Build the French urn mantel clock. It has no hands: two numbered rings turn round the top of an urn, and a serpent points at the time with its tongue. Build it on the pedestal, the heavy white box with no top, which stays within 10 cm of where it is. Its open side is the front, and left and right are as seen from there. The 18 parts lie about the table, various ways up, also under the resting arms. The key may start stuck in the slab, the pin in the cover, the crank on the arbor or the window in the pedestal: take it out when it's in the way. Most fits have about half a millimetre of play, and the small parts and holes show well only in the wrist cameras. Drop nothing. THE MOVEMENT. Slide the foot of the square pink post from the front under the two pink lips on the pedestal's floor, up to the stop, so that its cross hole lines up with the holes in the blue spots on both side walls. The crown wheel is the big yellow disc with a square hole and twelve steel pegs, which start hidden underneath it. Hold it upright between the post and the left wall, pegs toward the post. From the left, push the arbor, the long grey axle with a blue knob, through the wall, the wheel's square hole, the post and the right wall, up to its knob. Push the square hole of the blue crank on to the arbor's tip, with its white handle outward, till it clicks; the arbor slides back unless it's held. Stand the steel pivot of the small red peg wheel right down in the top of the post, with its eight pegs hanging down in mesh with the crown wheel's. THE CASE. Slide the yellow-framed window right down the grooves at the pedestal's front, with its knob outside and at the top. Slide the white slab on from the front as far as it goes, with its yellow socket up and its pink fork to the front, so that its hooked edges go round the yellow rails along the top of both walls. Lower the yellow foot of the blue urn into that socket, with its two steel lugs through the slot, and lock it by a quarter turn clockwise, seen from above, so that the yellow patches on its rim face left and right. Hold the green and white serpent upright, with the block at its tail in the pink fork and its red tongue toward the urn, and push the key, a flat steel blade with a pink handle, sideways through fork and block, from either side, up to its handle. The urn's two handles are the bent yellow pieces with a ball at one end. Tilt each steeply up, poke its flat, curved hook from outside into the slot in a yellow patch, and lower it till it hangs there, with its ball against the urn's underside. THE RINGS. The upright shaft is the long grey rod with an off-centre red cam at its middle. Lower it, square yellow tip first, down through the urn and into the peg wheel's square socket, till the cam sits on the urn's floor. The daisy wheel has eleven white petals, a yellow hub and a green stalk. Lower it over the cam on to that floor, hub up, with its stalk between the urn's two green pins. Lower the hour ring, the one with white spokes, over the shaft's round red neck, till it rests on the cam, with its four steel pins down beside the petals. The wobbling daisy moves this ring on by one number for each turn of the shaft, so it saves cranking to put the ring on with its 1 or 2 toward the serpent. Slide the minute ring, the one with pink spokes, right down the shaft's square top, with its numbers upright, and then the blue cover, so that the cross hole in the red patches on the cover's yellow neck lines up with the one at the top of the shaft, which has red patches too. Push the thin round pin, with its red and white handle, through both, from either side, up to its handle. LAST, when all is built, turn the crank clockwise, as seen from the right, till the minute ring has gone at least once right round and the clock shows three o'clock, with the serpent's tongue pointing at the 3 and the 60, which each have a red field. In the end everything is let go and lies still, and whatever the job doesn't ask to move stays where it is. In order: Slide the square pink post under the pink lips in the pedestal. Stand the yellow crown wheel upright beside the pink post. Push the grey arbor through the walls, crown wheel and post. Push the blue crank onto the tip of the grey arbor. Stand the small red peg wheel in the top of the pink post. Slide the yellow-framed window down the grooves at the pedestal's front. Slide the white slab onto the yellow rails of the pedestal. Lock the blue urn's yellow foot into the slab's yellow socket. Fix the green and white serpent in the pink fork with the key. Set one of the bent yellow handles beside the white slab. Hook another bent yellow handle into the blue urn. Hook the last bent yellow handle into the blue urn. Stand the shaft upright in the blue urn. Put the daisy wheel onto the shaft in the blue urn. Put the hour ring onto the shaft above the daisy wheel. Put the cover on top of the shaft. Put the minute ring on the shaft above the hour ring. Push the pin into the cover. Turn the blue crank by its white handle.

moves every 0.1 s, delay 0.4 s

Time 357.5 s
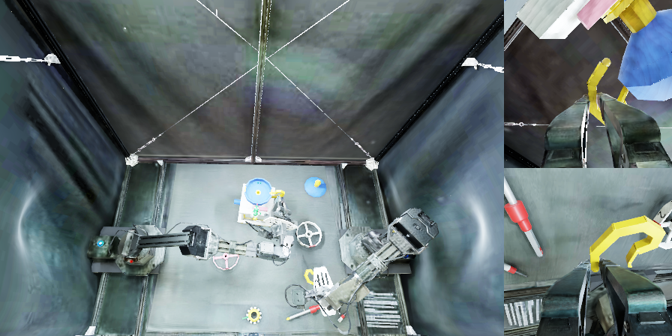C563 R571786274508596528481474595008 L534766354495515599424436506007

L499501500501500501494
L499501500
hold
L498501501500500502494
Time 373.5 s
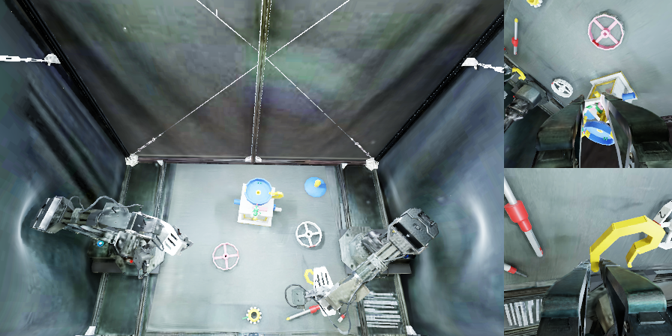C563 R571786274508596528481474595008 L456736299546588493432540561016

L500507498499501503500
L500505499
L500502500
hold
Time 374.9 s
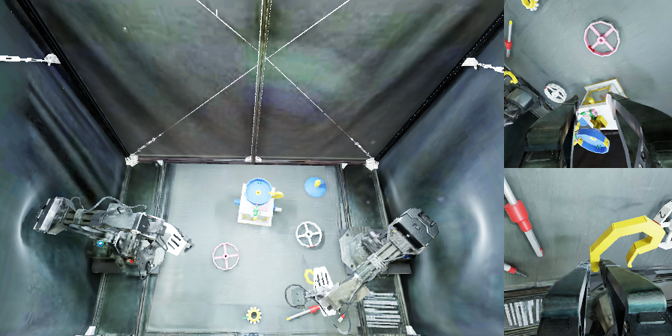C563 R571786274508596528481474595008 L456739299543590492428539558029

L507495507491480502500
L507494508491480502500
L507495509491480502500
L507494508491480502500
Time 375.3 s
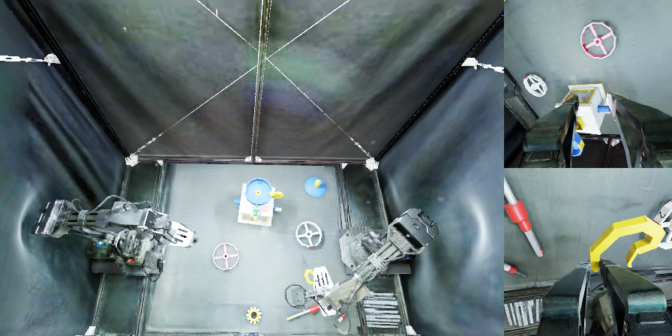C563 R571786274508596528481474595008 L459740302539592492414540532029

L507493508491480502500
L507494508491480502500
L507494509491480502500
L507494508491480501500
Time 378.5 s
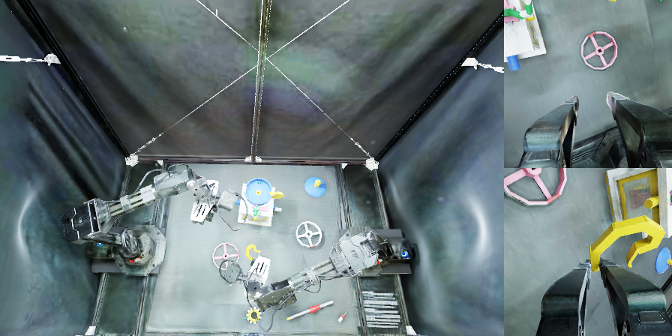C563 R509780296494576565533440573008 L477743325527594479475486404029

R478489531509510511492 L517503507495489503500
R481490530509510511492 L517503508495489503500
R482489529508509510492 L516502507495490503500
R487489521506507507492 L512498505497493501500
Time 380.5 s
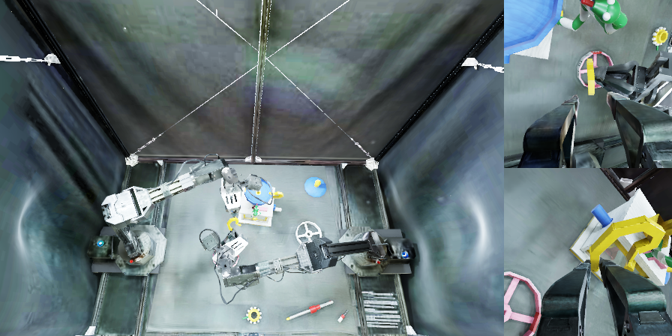C563 R488781324502553585568437538008 L492756334517593467519464409029

R500490502 L500493500
R501491501 L500496500
R500493500
R500496500
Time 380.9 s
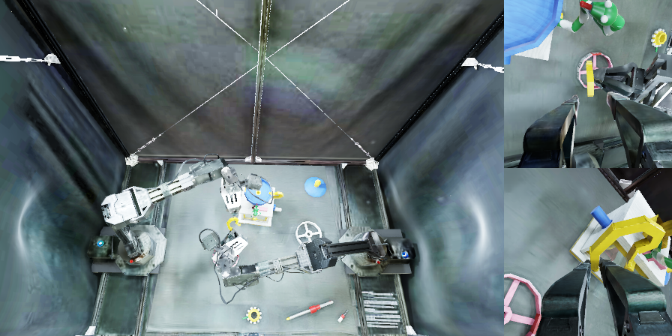C563 R488780324502553585568437537008 L493755334518593468519464409029

hold
hold
hold
hold
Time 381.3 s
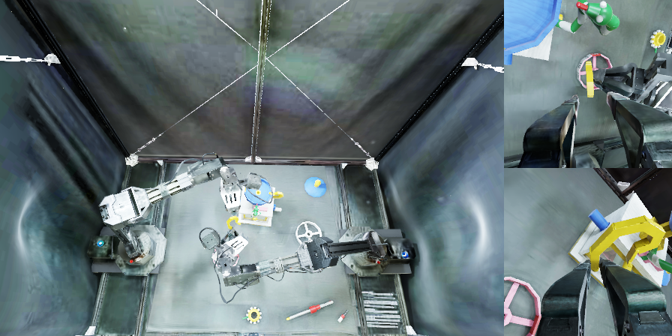C563 R488778325501552585569438537008 L493753334519593468519465408029

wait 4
L502510496499500500495
L504517495499501500495
L502519494
L502520492
L502520492
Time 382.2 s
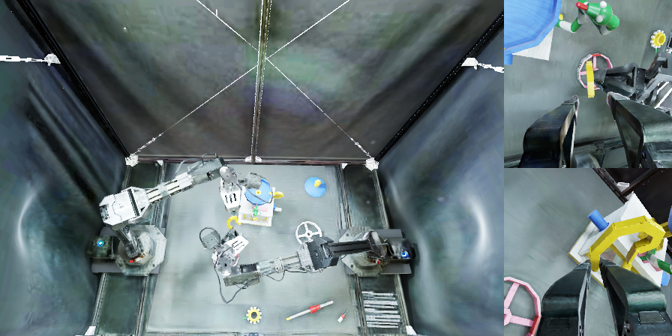C563 R488778325501552585570438537008 L493753335520593469519465408029

L501519492
L501517493
L501516493
L501516494
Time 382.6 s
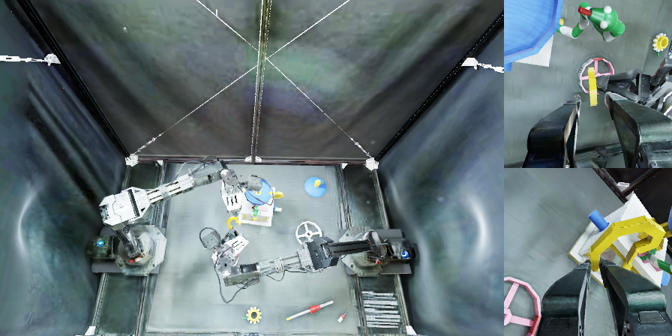C563 R488778325501552585570438537008 L494757334521593469518465408025

L500516494499501503500
L499516494498501503500
L499517494498501503500
L499515496498501503500
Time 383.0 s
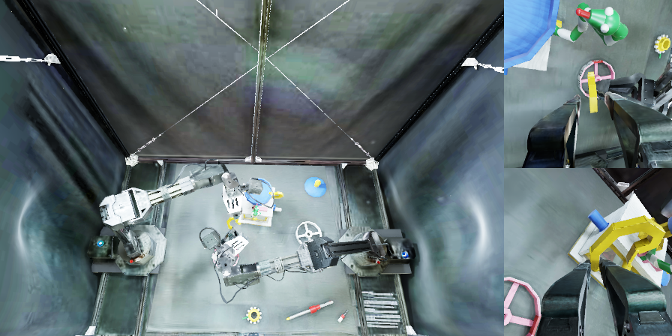C563 R488778325501552585570438537008 L495760333522593469518465408025

L499512496499501503500
L499511496499501503493
L499510496499501503493
L498511497499501503500
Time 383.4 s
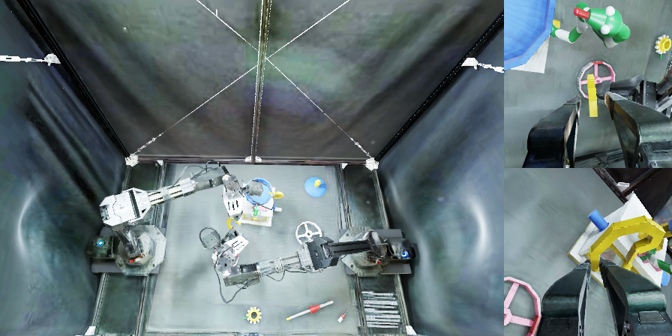C563 R488778325501552585570438537008 L495762332522593469518465408025

L499510498499500503500
L498508498
L499505499
L499503499499500501482
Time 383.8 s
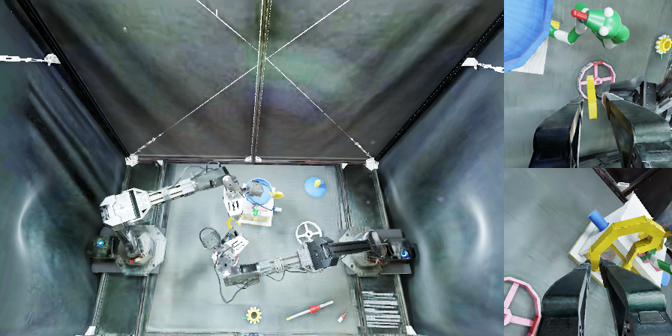C563 R488778325501552585570438537008 L495762331522593469517465408019

L500501499500500500482
L500501500500500500493
L500500500500500500493
L499501501500500500493
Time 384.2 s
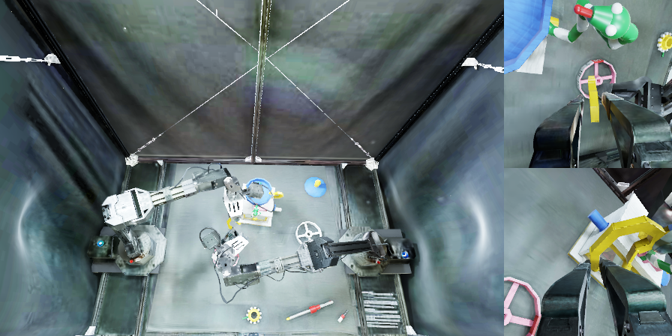C563 R488778325501552585570438537008 L495765331519593468518465408019

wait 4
R500500500500500500514
R500500500500500500514
R500500500500500500511
hold
L501498500
L501498499
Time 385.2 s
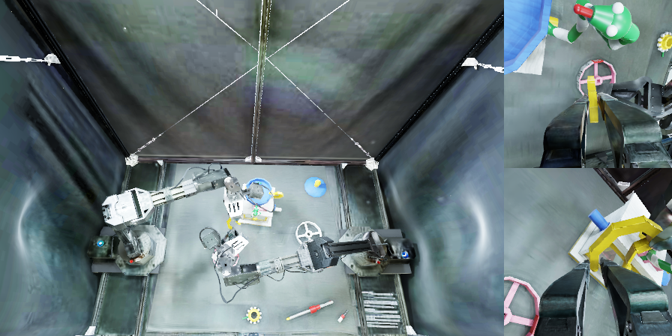C563 R488778325501553585569438537015 L495765331519593468518464408008

L501498500
R500496492
R499491485
R499488480 L495491511503501497493
R499493476 L490484524507502494493
R500494471501496499519 L483478533510501493493
R501493468501492499519 L480477537512500493493
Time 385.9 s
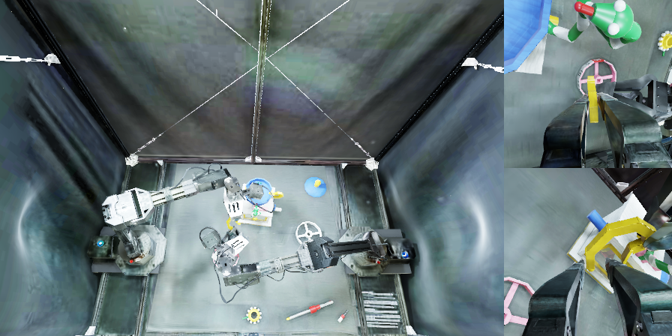C563 R488777325501553585570438537020 L495765331519593468517465408008

R502493470501490498511 L480480532511501494493
R507487468500488499500 L480481531511502495493
R511483466499487500500 L480481531511502495493
R512485466499487500500 L481482531511501495493
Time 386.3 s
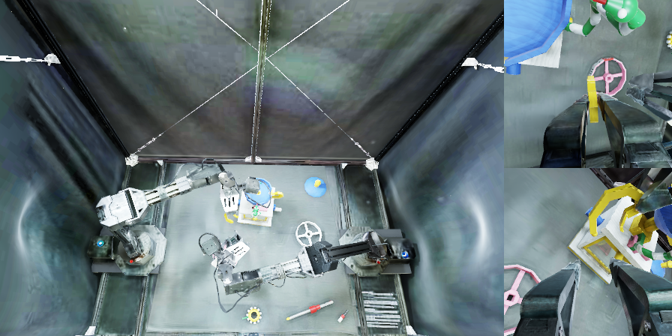C563 R488771317500553585569439538033 L492761338523594475513471405008

R515488465498487500500 L490486528511504496493
R519490465498486500500 L498490527511506497493
R519492469498487500500 L504492524510506498493
R521497468498487499500 L518498520508508499493
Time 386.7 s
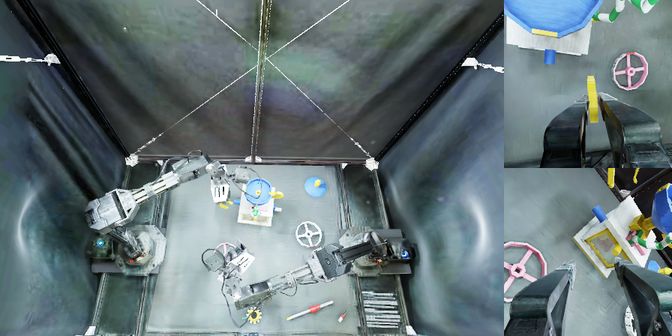C563 R491766306489553584563438547039 L485754348529595486508483402008

R524500467497486500500 L530507516507509501493
R524502468497486500500 L534511511506510501493
R525505468496485500500 L523507504503507501493
R526510468495485499500 L512502502502503500493
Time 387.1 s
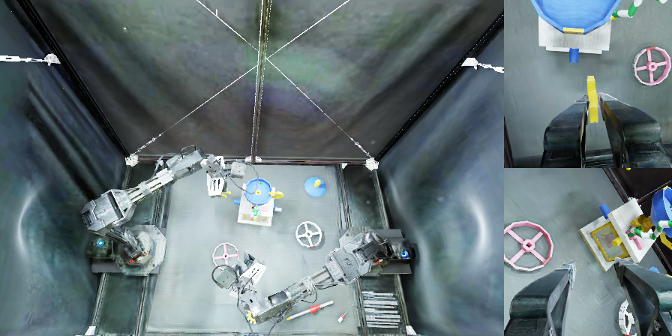C563 R498762295476555580555439558039 L485750355531595495499495400008

R526511470495486499500 L504499502
R527514471495487499500 L502499502
R529516471495487499500 L502500502
R529518472495487499500 L503499502
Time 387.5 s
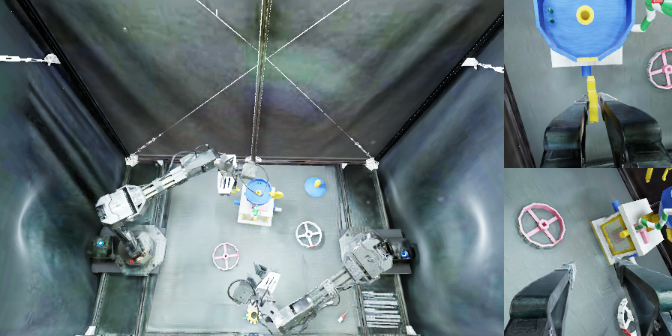C563 R507761285462558573545443569039 L493753359530595498490501401008

R530519473494487499500 L502500502
R532522475494486498500
R533523476494487497500
R534524477493487497500
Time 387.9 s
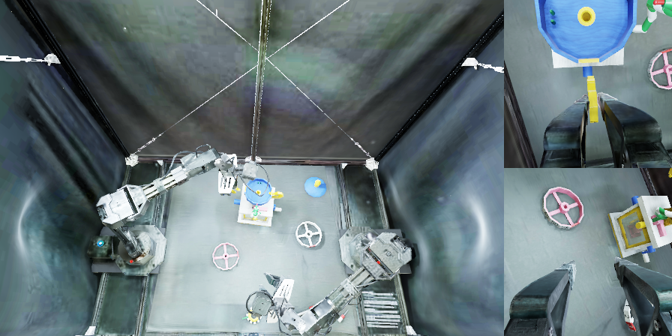C563 R515763276453561563535447578039 L493753359530596498489501401008

R535525479493488497500
R535526479493488497500
R536526481493489496500
R537527484494489495500
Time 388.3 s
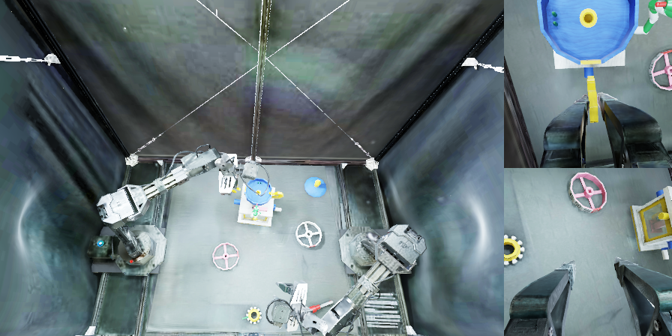C563 R528768267443567548520455587039 L494753359530595498490502401008

R537529485494489495500
R538529487494489495500
R539530489494490495500
R539529491494490494500
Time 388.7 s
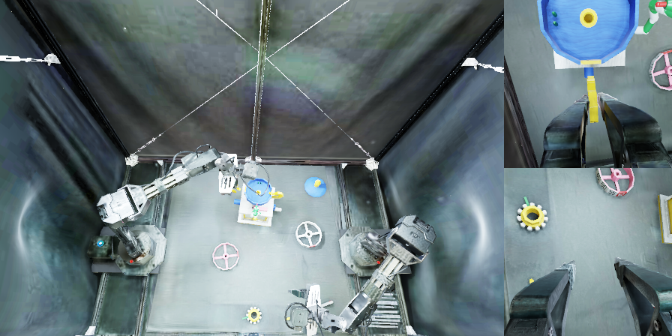C563 R540774261438572532507465593039 L494753359530595499490502401008

R540530493495490494500
R540530496495491494500
R540531497495491493500
R540531499495491492500
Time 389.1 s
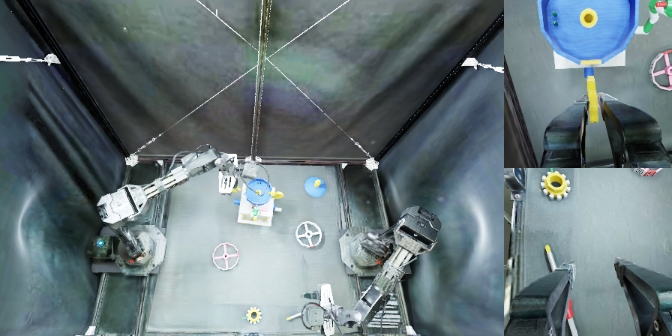C563 R551779257438576519496473596039 L494753359530595499490502401008

R540532502496492492500
R538530503497493493500
R527525503499494494500
R523522504500495495500
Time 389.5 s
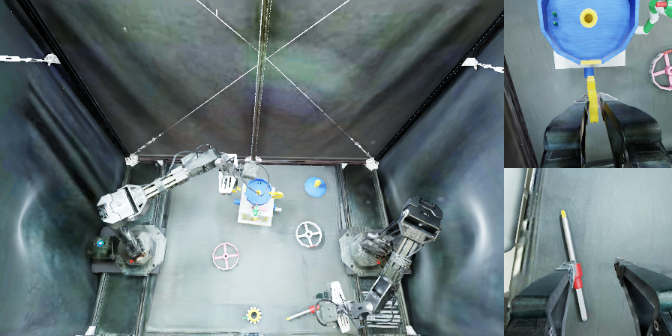C563 R565787256441580503483485597039 L494753359530595499490502401008

R521522506500496495500
R521521506501496495500
R518519505502497495500
R515518504502497495500
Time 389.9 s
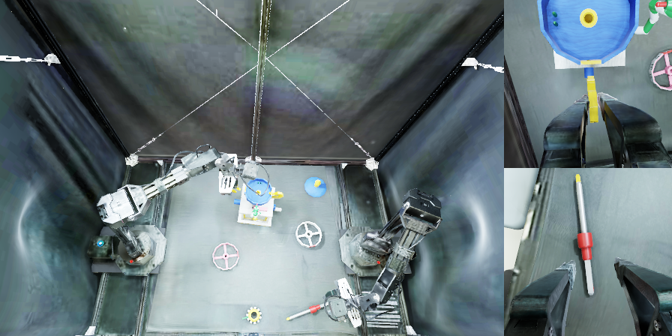C563 R576792256445583492475493597039 L494753359530595499490502401008

R513517504502498496500
R512517505502498496500
R512516504503498497500
R511515505503498497500
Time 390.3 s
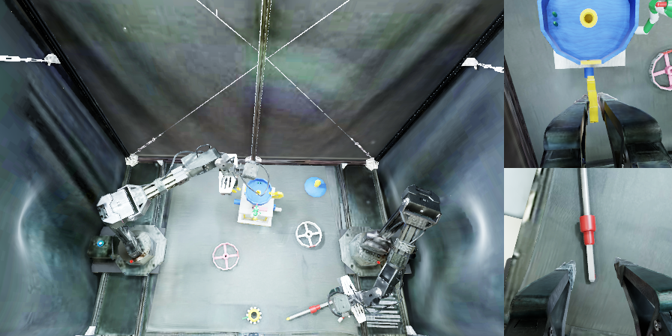C563 R581795257448584487472497596039 L494753359530595499490502401008

R511515504503497497500
R508514504504498497500
R506512504504499497500
R505512504504499497500
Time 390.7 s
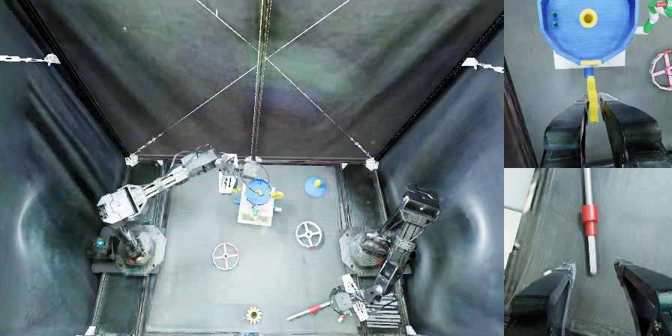C563 R584797258449585485471500596039 L494753359530595499490502401008

R504512503504499498500
R504512504505499498500
R504512504505499498500
R503509503504499498500
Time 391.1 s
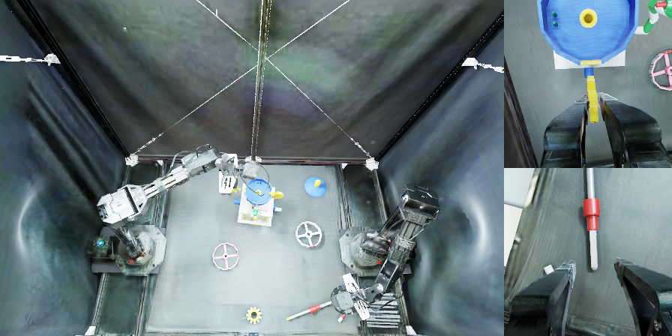C563 R586798258450585483469501595039 L494753359530595499490502401008

R502506502
R501504501
R500502501
hold
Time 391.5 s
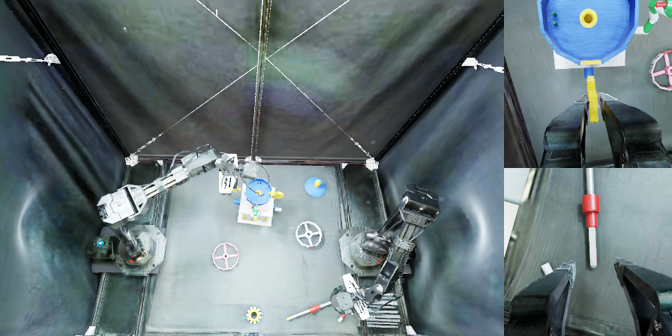C563 R586799258451586484469499595039 L494753359530595499490502401008

hold
hold
L503500500
L505500499
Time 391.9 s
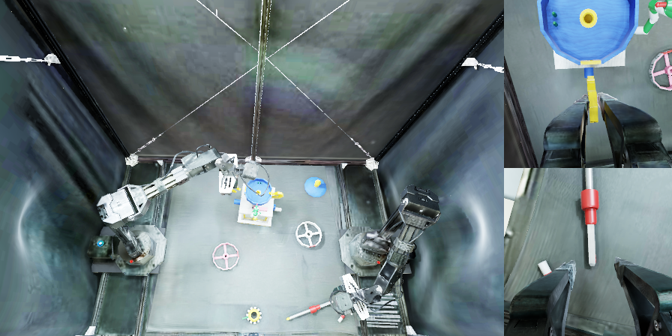C563 R587801259452587486468498595039 L494753359530595499490502401008

L507499499
L507498499
L507499499499500500493
L508499500
L506499500
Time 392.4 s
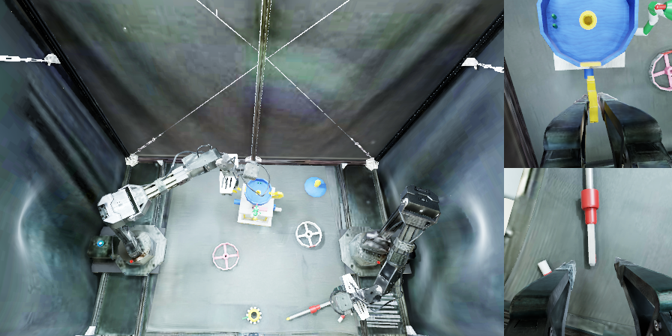C563 R587801259452587486468498595039 L494753359530595498489502401008

L503499500
L502499500
hold
hold
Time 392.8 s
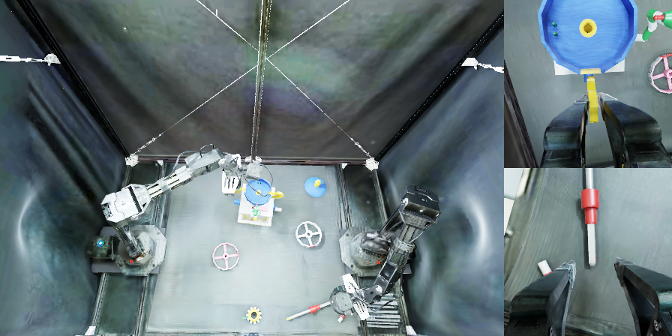C563 R587801259452587486468498595039 L497753359530595498489501401008

hold
L502500500
L503499500
L503499500
L503499500
L502499500
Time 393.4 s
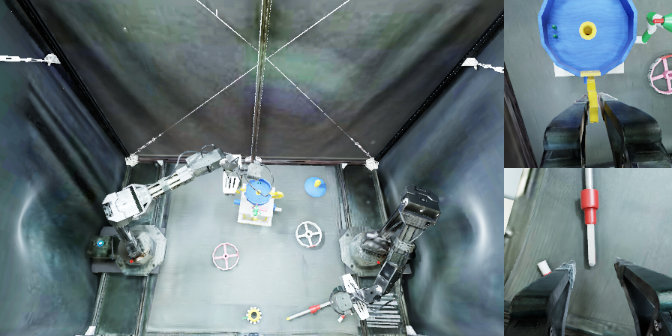C563 R587801259452587486468498595039 L497753359530595498489501401008

L502500500500500498493
L502501499500500497493
L500501500499500494493
L497501500499500491493
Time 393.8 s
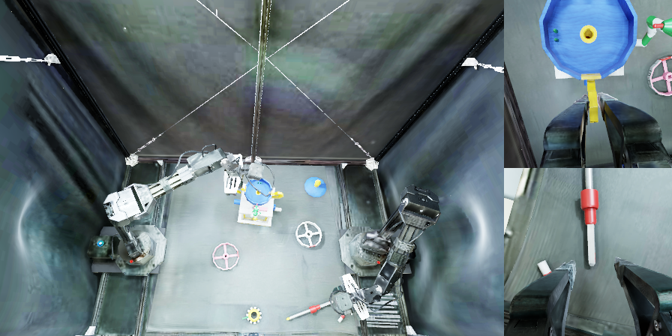C563 R587801259452587486468498595039 L498753359530595498489501401008

L496500500499501488493
L496502499498500488493
L496501500498500488493
L495502500498500488493
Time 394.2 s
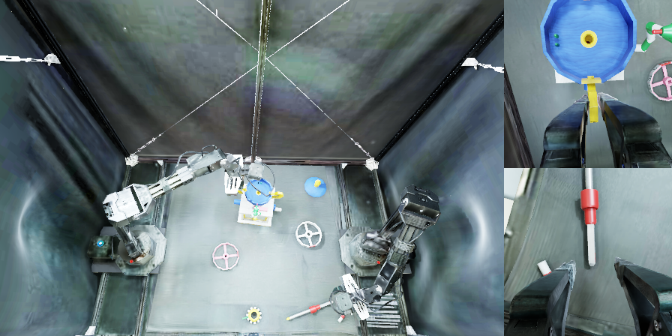C563 R587801259452587486468498595039 L499753359534594497490501401008

L495501500498500488493
L495502500498499488493
L495501501499499488493
L496502501499499488493
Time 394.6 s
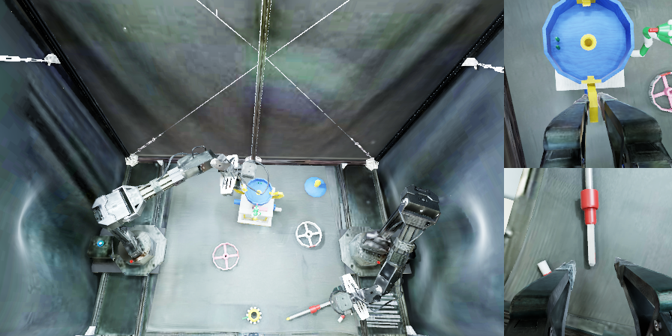C563 R587801259452587486468498595039 L499753359547588495489501401008

L496502500498499488493
L495502500498499488493
L495502501498499493493
L496501501499499497493
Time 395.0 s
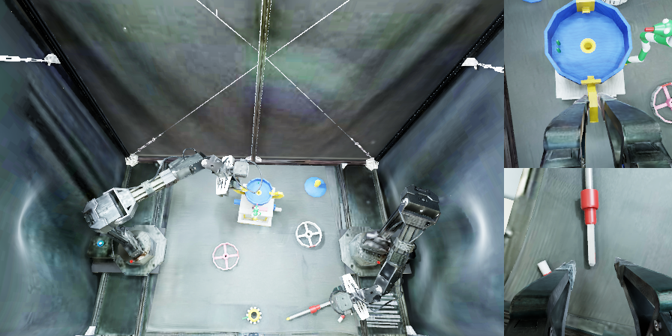C563 R587801259452587486468498595039 L498754359560580494489501401008

L497499501
L496500501
L496500501
L496499501
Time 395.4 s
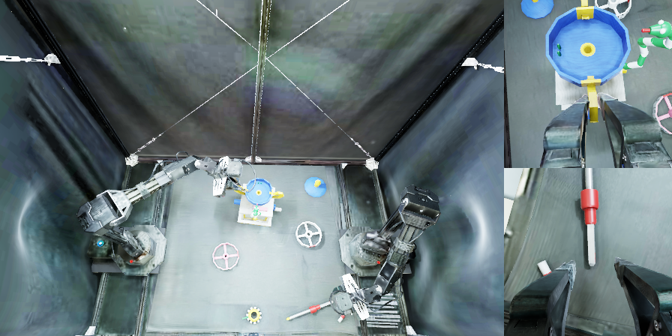C563 R587801259452587486468498595039 L498754358568573493489500401008

L497499502
L498499502
hold
hold
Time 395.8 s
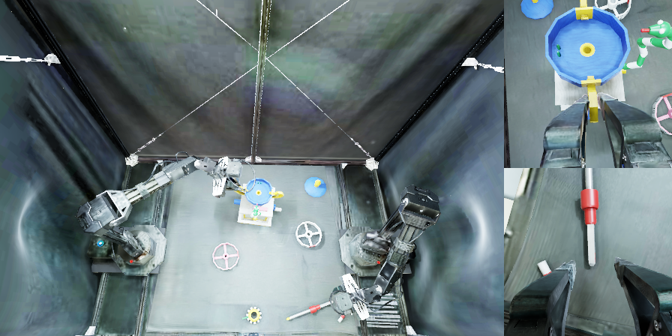C563 R587801259452587486468498595039 L498754358568573493489500401008

hold
L500501500499499496493
L499502500499499492493
L499503500498499490493
L499503500498498489493
L500503500497499489493
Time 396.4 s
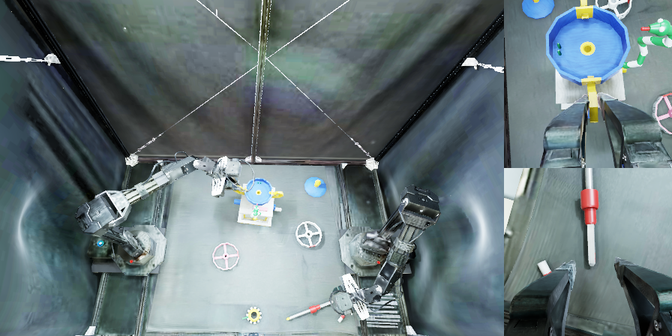C563 R587801259452587486468498595039 L497754358569572493490500401008

L500504500497500489493
L500503500497500489493
L500504500497500489493
L500504500496500489493
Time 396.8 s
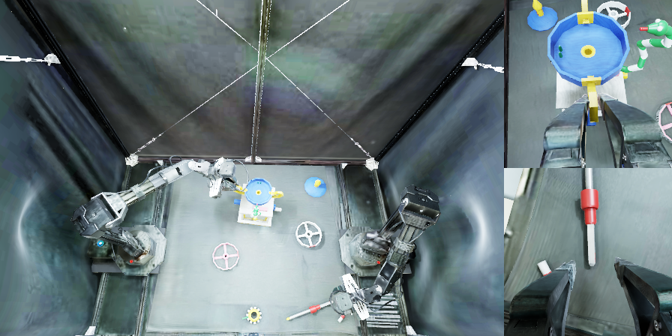C563 R587801259452587486468498595039 L496755359577563493490501401008

L500503500496500489493
L500504500496500489493
L501504501496500489493
L501504501496500491493
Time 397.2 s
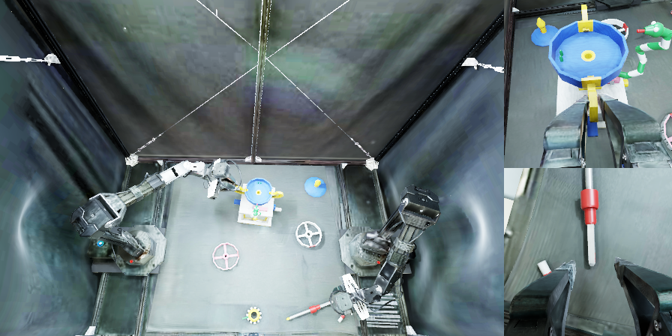C563 R587801259452587486468498595039 L496755359585551491489502401008

L501504501496500493493
L502503501496500496493
L503503501497501498493
L503503500497501499493
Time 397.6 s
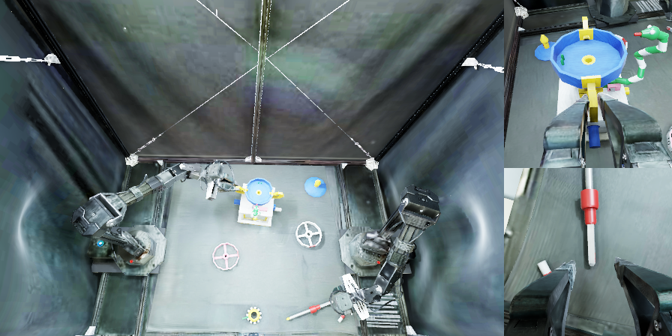C563 R587801259452587486468498595039 L496756359591540490488503401008

L503501499
L503502499
L503502499
L503502499
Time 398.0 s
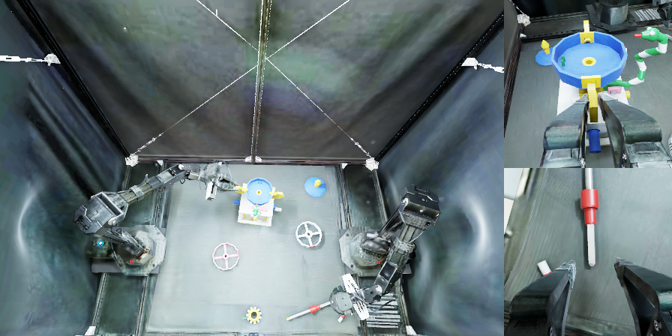C563 R587801259452587486468498595039 L496756359593535490488501401008

L502502500
L502501499
L502502499
L502502499
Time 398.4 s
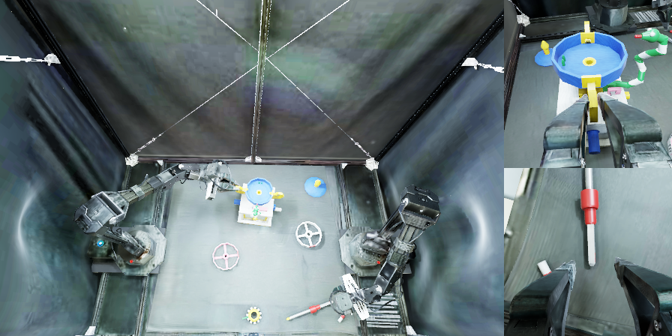C563 R587801259452587486468498595039 L496756359593535489489500401008

hold
hold
L502501499
L502501499
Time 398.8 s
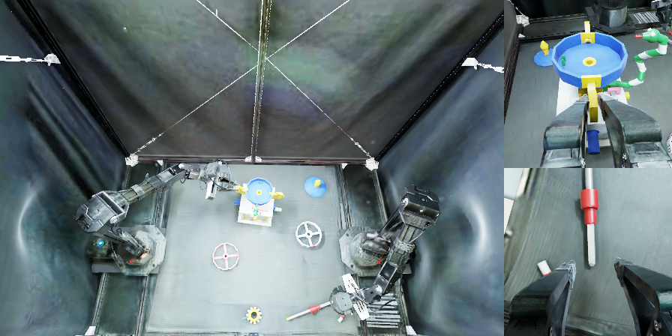C563 R587801259452587486468498595039 L496756360593534489488499401008

L502501499
L502501499
L502501499501500503493
L502500499501500506493
L502499499501500508493
L502501499502499509493
L502500499502499509493
L502500499502499509493
L501501500502500506493
L501501498502501503493
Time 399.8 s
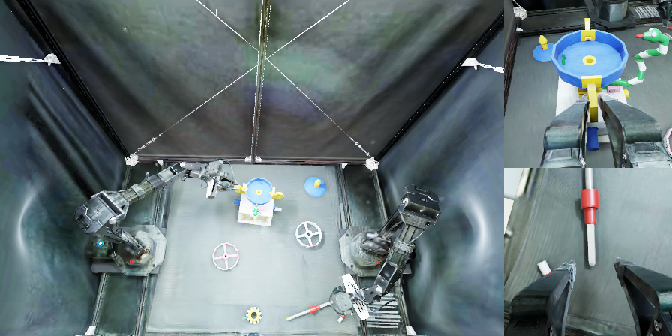C563 R587801259452587486468498595039 L496756360591540489489498401008

hold
L501501499500500499493
L501501499500500498493
L501501499500500497493
